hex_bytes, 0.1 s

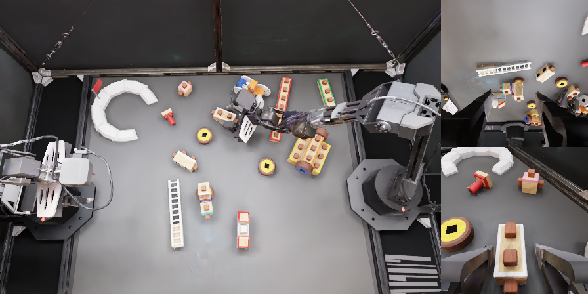R 9 907 401, -79 50 35, 41 1 91, 51. L -295 689 136, 43 90 1, -2 0 100, 51. Camera 925, -1 95 31, 100 1 0

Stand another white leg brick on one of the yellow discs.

7FD8017FC80080080028A80280A803800800800172
